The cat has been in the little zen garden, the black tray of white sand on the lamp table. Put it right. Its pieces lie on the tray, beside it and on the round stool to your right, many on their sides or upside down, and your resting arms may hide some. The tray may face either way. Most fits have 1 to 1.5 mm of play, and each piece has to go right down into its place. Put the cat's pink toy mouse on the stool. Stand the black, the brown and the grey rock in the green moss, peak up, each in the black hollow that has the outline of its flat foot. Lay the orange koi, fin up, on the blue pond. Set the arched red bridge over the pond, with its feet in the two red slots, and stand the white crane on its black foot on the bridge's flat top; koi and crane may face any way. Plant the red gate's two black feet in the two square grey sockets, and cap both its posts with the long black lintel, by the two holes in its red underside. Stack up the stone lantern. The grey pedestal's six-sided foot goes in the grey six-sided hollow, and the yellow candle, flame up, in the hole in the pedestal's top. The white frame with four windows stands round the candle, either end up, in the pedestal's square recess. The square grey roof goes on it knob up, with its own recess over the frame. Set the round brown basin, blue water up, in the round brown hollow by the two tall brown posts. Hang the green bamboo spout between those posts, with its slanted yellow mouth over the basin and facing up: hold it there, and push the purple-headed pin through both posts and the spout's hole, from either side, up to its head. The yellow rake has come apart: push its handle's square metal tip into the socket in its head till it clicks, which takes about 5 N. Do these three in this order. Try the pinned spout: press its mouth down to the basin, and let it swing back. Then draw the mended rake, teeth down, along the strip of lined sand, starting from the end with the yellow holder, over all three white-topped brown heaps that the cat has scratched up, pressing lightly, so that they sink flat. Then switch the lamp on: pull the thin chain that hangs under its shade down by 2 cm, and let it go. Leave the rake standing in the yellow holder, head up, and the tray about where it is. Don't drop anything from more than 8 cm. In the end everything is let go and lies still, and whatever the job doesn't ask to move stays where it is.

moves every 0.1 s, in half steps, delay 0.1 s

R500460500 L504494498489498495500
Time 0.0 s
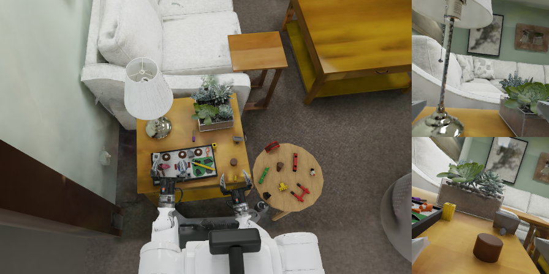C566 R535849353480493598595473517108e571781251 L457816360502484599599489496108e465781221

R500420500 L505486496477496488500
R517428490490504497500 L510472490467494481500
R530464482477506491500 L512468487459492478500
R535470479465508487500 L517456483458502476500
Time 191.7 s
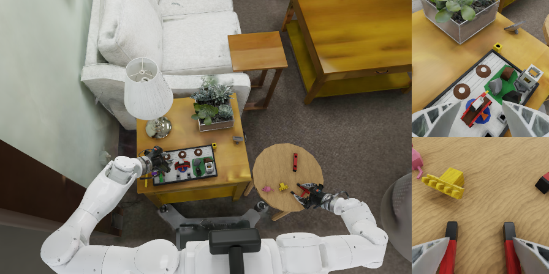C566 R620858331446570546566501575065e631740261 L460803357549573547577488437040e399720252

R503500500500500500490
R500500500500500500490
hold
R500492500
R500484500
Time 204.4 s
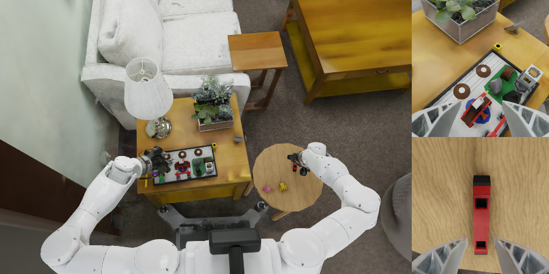C566 R621848372505596527402500518033e625728288 L460803357549573547577488437040e399720252

R497550510
R496544509
R498530506
R498520503
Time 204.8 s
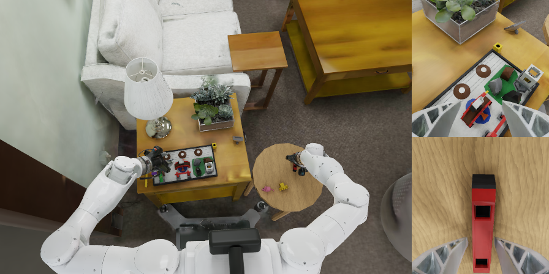C566 R621856374505596527402500517033e621733292 L460803357549573547577488437040e399720252

R498508503
hold
R499500502500500500475
R502500501500500500475
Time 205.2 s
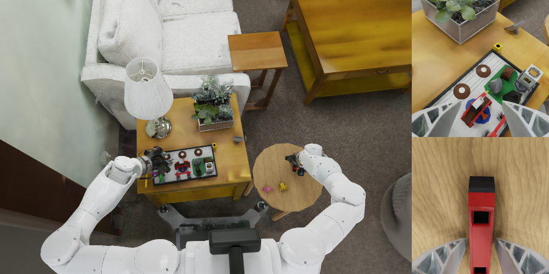C566 R621858374505596527401500517027e620734293 L460803357549573547577488437040e399720252

R502500501500500500487
R500500500500500500492
R500500500500500500492
R500500500500500500492
R500492500
R500484500
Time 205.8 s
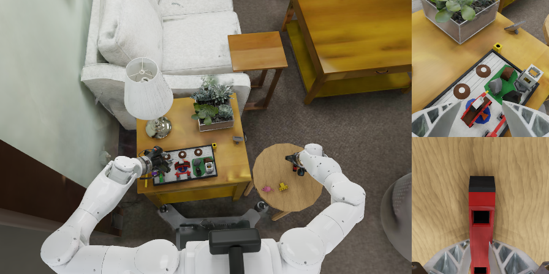C566 R621858374505596527401500517016e620734293 L460803357549573547577488437040e399720252

R502478501
R502476504
R502462504
R502446504
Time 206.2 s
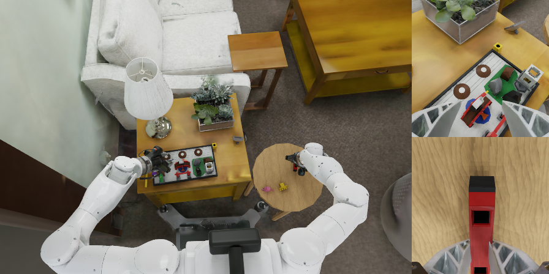C566 R621855373505596526401501516016e621732292 L460803357549573547577488437040e399720252

R504436508
R506434509
R504458508
R505482506
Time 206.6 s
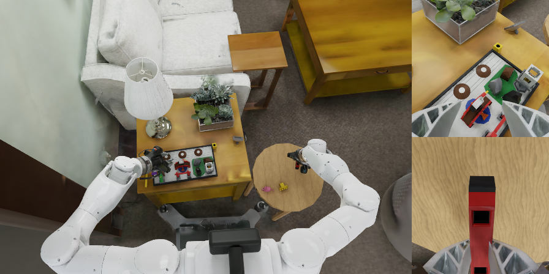C566 R621845373505596526401501517016e625727289 L460803357549573547577488437040e399720253

R503496502
R500496503
R500496503
R502496501
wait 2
R500496503
R500496503
hold
R472488497505502514490 L522500497492498487500
R445478494510504527490 L545502493486496475500
R416468486515506543490 L572508490478494462500
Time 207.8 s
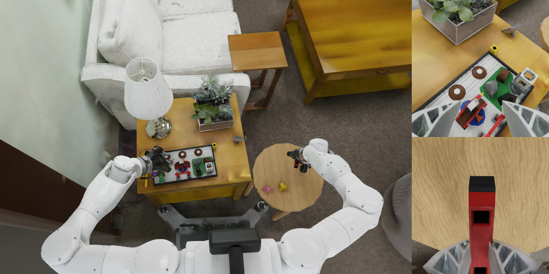C566 R616842374499596529402493517016e627725287 L462803357553572545577482439040e399721254

R399462478518508553490 L591512487474494454500
R391458472518508553490 L602514486471494452500
R391460470517506552490 L605516485471494452500
R387460472518506553490 L606516484471494452495
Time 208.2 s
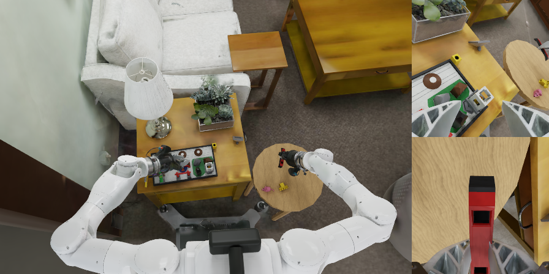C566 R594833372466584542412456518016e632722278 L481803355573558537568447449040e402727260

R389462473518506553490 L607518482469494450495
R384464469517506555490 L605516482469494450500
R383466466515506553490 L601516485471494452500e541576522
R378468463515504553490 L585516485471494452500e544578515
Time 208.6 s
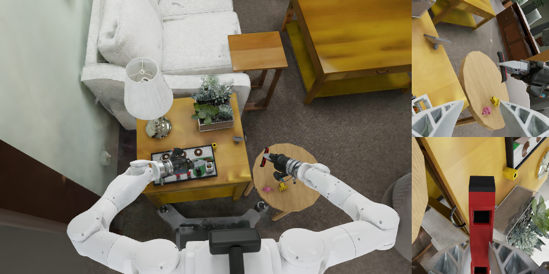C566 R570822369440557556437423512016e633724274 L502805352588536531545417466036e407738267

R373468467514504555490 L574512487469492450500
R372470465514504555490 L553514489474492458500
R370470467517504555490e460590510 L542510491479496467500
R384474469516504556490e448602509 L521508495487498483500
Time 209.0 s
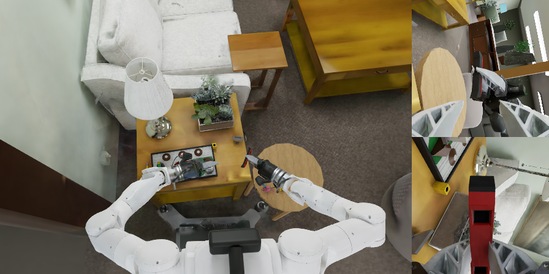C566 R549814365427527563467405503016e630732276 L514806350594514531520403483036e415750270

R396484469515504558490 L510506497496500495500
R422496475511502545490
R436492485510502537490
R466498492505502521490
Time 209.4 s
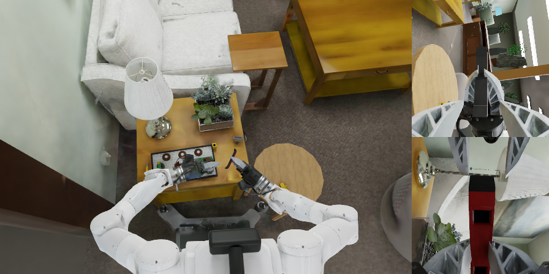C566 R530807361426490566504401490016e619751278 L516807350595508531513402488036e417753271

R482504494500500507490
hold
hold
hold
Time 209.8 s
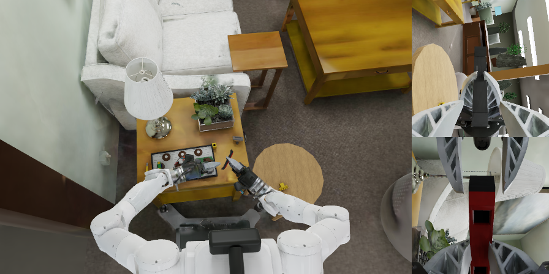C566 R526807360427483567513402488016e614756278 L516807350595508531512402488036e418754271

L521504505500498500500
L543506512501496498500
L549504511
L542502511
L525500511
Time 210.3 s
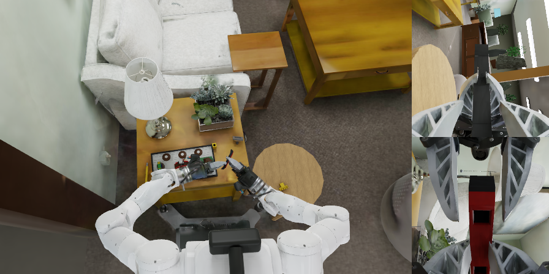C566 R526807360427482567513402488016e614756278 L524808351594508532512401488036e421756272

L516496509
L506498509
L502498507
L499496504500498500472
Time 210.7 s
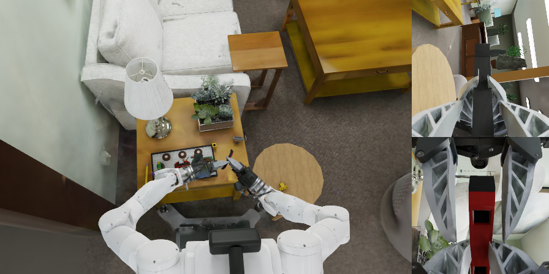C566 R526807360428482567513402488017e614756278 L527808352594508532512401488036e423757273

L499496504500498500473
L498498503500500500485
L496500502500500500492
L496500502502500501492
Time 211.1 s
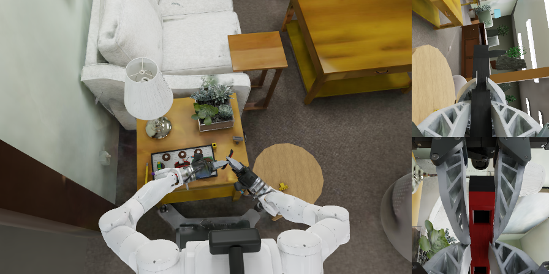C566 R526807360428482567513402488017e614756278 L527808352594507532512401488017e423757273

L498498503502500501492
hold
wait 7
R500500500500500500514
R500500500500500500511
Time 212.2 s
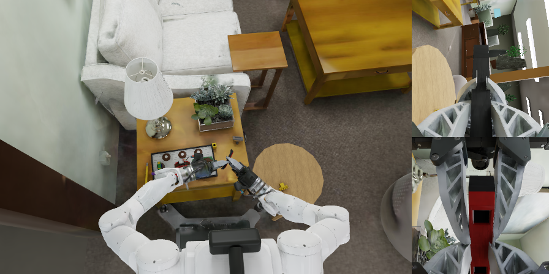C566 R526807360428482567513402488016e614756278 L527808353594507532512402487017e423757274

R500500500500500500508
hold
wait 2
R505502494
R510504490
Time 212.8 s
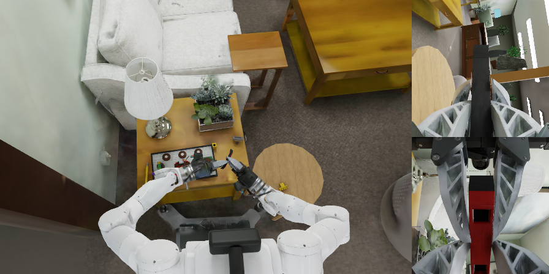C566 R526807360428482567513402488027e614756278 L527808353594508532512402487017e422757274

R515506486
R515506486
R528510471
R542512456
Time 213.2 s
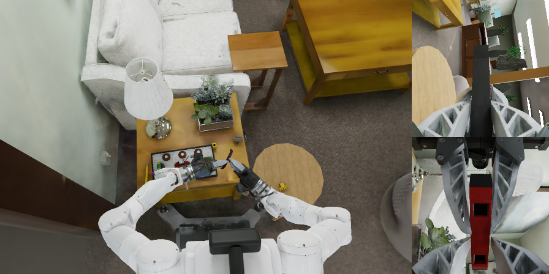C566 R529807357428482567513402487027e616755277 L527808353594508532512402487017e422757274

R533524479499502484500 L485506497508506506490
R516530509498506472500 L471512496517512515490
R510528537501510458509 L448518499529518524490
R510536547501510448509 L436520500536522529490
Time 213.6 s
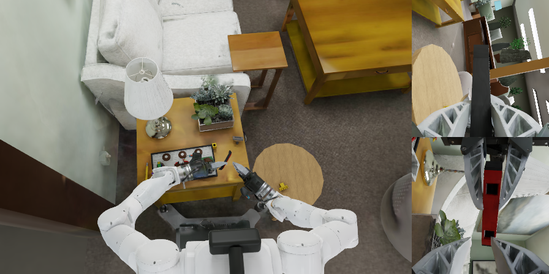C566 R534812355428490568503401488027e619753275 L524809352595510529516403481017e422756274

R513538557501510444515 L423524503538522530490
R513540564501510444511 L416526503539524531490
R510540567502510447515 L412528502539524531490
R509538569502510447510 L413526503539522531490
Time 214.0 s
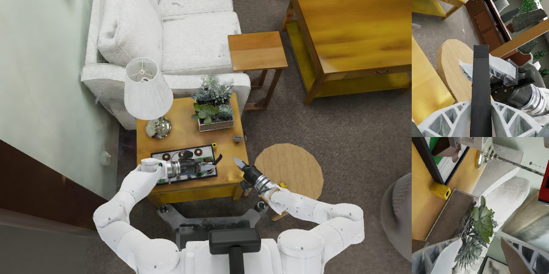C566 R537823365435519574463408491045e622747278 L511815350596524516529417452017e419750278

R504538570502510447515 L414526502538522530490
R499536569503508448510 L414526499538524530490
R496536569503508448515 L414526499538524530490
R496538569503508445511 L414524499538524530490e481480489
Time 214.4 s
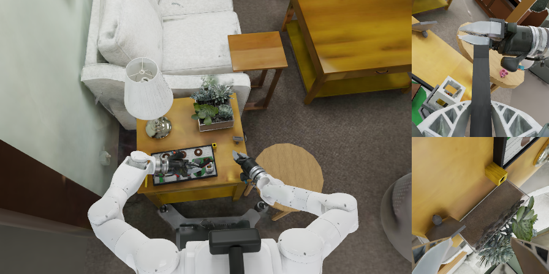C566 R542836379457545579425434497065e616746288 L492822349590543508533445423017e416744279

R491530563503508445506e435516554 L420524498539524531490e480482483
R487524558503508448500e427520553 L427520501538522530490
R485524544501508448500 L440518498538522530490
R484522538500508446500 L448512499538524530490
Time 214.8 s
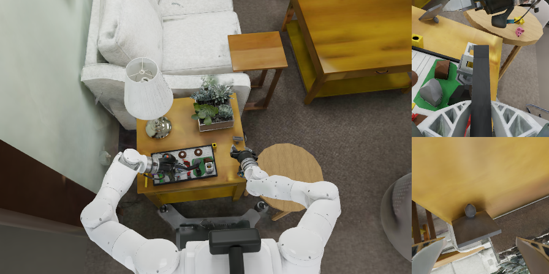C566 R545844390486557581405469505073e604748298 L476828349579561508527476407017e413740277

R478510533502504457500 L461508496529520524490
R477504525502502467500 L468506499524516518490
R483502513501502481500 L482512497513510509490
R484498505 L492518497
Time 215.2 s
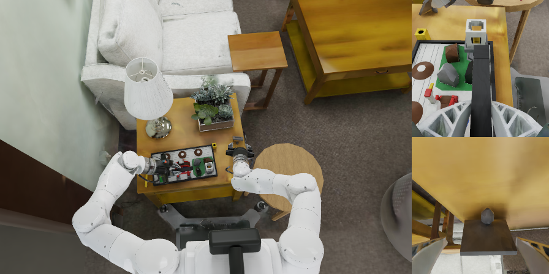C566 R545848395507559581400498509073e590751305 L469830349570570511517499401017e409736274

R492498501 L498520499
L500522497
L501518498
L500516497
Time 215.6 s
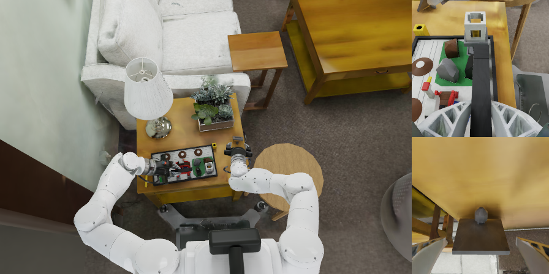C566 R543847396507558581400499509073e588751306 L468833349570571511516500401017e410737274

L501508498
L500504497
hold
hold
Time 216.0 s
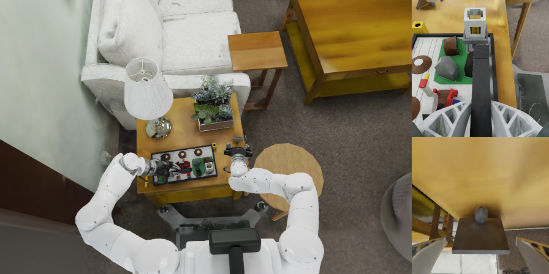C566 R543847396507558581400499509073e588751306 L468834349570571511516500401017e410737275

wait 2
L501506498
L501508498
L501508498
L501506498
L502504501
